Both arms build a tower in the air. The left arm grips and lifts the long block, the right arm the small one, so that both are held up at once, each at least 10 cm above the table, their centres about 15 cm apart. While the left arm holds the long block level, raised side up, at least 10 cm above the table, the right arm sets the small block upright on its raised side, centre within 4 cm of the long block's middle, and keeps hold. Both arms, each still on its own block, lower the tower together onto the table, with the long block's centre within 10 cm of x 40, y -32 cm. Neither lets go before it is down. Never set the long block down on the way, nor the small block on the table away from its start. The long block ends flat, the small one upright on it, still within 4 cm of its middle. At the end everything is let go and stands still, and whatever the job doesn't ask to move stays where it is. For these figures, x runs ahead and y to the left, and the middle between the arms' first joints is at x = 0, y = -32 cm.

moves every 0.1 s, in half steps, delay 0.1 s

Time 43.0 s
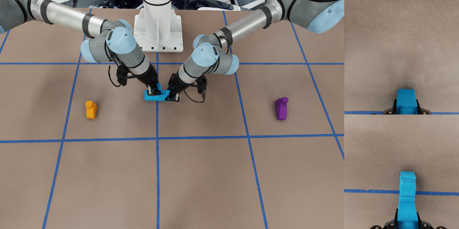C567 R494680355535594501495500600031 L503693355461592499503500400032

L502504501
L502504501
L502504501
L502504501
L502504501
L502504501
L504504502
L504504502
L504504502
L504504502
R501502503500502500540 L504504502500498500540
R499500502500502500540 L504502502500498500540
R499500502500502500540 L504502502500498500540
R499500502500500500540 L504502502501498498540
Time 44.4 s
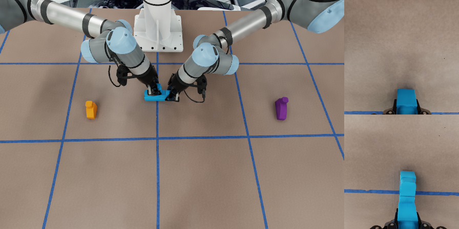C567 R494681355535594501496500600032 L502693355460592499503500400034

R497494501500500500540 L506496500501498498540
R496486498500500500538 L506488500501500498537
R494474500500500500523 L511478500500500500524
R490464498500500500516 L515468500500500500516
R486456497500500500515 L520460499500500500514
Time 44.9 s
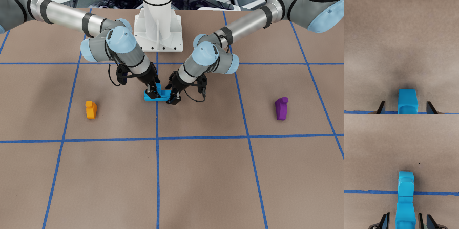C567 R493680355534594501496500600077 L503692356461592499504500400078

R483452495500500500506 L520456498500500500505
R483450495 L522454498
R483450495 L523454496
R483450495 L523454496
R483450495 L523454496
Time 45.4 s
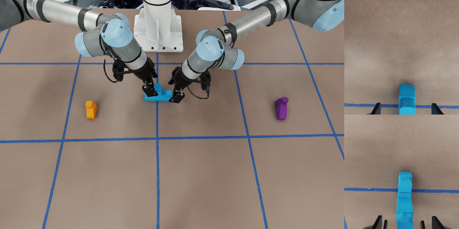C567 R491673355534594502496500600087 L506686356461592499503500400088

R483450495 L522452498
R483450495 L522452498
R483448495 L522452498
R483448495 L522452498
R483448495 L523452496
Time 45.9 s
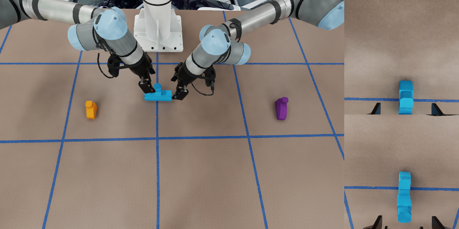C567 R489667355534594502496500600087 L508679356461592499503500400088

R483448495 L523452496
R484460496 L519464497
R489472495 L514476497
R493482497 L510486497
R497490497 L507492499
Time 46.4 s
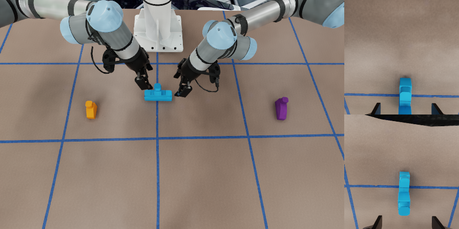C567 R487661355534594502496500600087 L511674356461592499503500400088

R497492497 L505496498
R499494497
R499494497
R500496496
R500496496
R500496496
R500496496
R500496496
R499496497
R499496497
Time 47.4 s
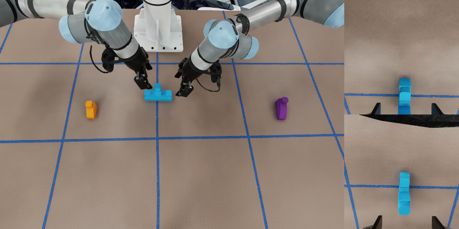C567 R486660355534594502496500600087 L512673355461592499503500400088

hold
hold
hold
hold
hold
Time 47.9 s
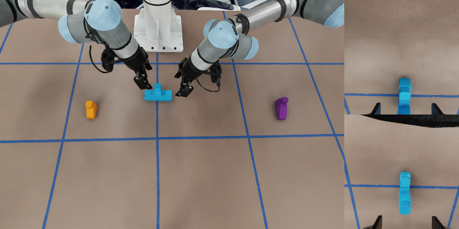C567 R486659355534594502496500600087 L512673355461592499503500400088

hold
hold
hold
hold
hold
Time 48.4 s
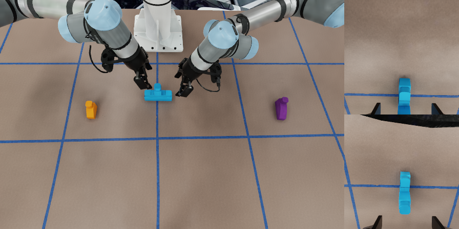C567 R486659355534594501496500600087 L512673355461592499503500400088

hold
hold
hold
hold
hold
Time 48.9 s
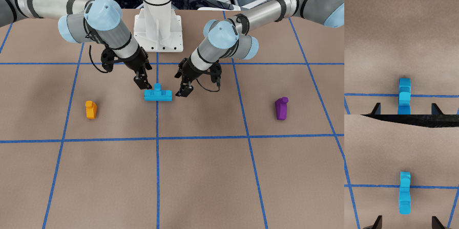C567 R486659355534594501496500600087 L512673355461592499503500400088

done
